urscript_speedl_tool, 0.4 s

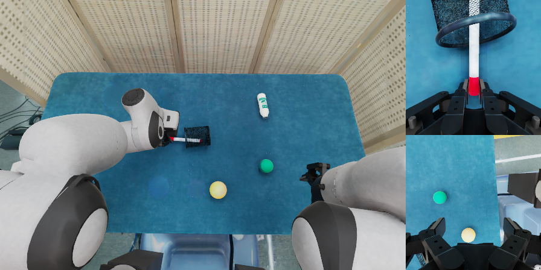R 254 566 51, -2 100 1, -14 1 -99, 85. L -141 861 323, 18 98 -1, -9 0 -100, 14. Camera 884, 0 93 36, 100 0 0

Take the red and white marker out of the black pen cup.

speedl(in_tool([0.000, 0.000, 0.000, 0.00, 0.00, 0.00]), a=5) # right
rq_move(0) # right
speedl(in_tool([-0.106, -0.001, -0.038, 0.00, 0.00, 0.00]), a=5) # left
rq_move(254) # left
